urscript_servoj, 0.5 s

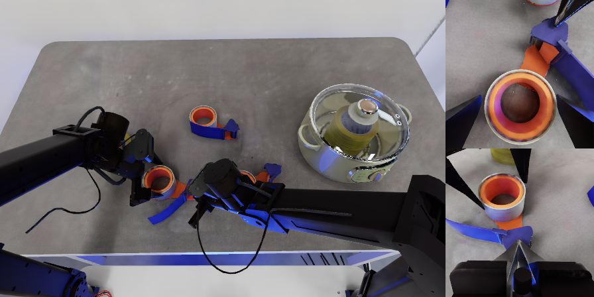R joints 58 99 49 8 1 0, 240 66 66, 40 62 -67, 84 -55 0, 0. L joints -10 91 50 -37 29 68, 274 169 47, 7 -51 -86, -99 -14 0, 90. Camera -8 -4 687, 51 1 -86, 2 -100 0
servoj([1.0153, 1.7301, 0.8611, 0.1326, 0.0252, -0.0074]) # right
rq_move(255) # right
servoj([-0.1706, 1.5841, 0.8747, -0.6413, 0.5115, 1.1896]) # left
rq_move(0) # left

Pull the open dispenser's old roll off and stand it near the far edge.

servoj([1.0143, 1.7347, 0.8554, 0.1115, 0.0245, -0.0072]) # right
servoj([-0.1732, 1.5999, 0.8476, -0.5972, 0.5110, 1.1866]) # left
rq_move(115) # left
